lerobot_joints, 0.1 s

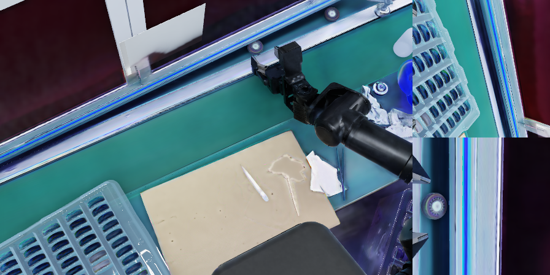R joints -13 -41 35 -86 -52 10 -25, 568 -312 25, 89 -3 -45, -3 -100 0, 61. L joints 36 7 54 -142 -2 46 -74, 248 432 175, 74 -31 -59, -38 -93 1, 107. Camera 162 58 1068, 25 -12 -96, -43 -90 0
{"right_j1.pos": -12.7, "right_j2.pos": -40.9, "right_j3.pos": 34.7, "right_j4.pos": -85.7, "right_j5.pos": -52.4, "right_j6.pos": 9.7, "right_j7.pos": -24.8, "right_grip.pos": 58, "left_j1.pos": 36.1, "left_j2.pos": 6.9, "left_j3.pos": 54.3, "left_j4.pos": -142.1, "left_j5.pos": -1.7, "left_j6.pos": 45.8, "left_j7.pos": -73.9, "left_grip.pos": 100}

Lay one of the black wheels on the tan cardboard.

{"right_j1.pos": -13.3, "right_j2.pos": -38.8, "right_j3.pos": 33.0, "right_j4.pos": -83.7, "right_j5.pos": -50.4, "right_j6.pos": 10.7, "right_j7.pos": -23.3, "right_grip.pos": 59, "left_j1.pos": 36.1, "left_j2.pos": 6.9, "left_j3.pos": 54.3, "left_j4.pos": -142.1, "left_j5.pos": -1.7, "left_j6.pos": 45.8, "left_j7.pos": -73.9, "left_grip.pos": 100}
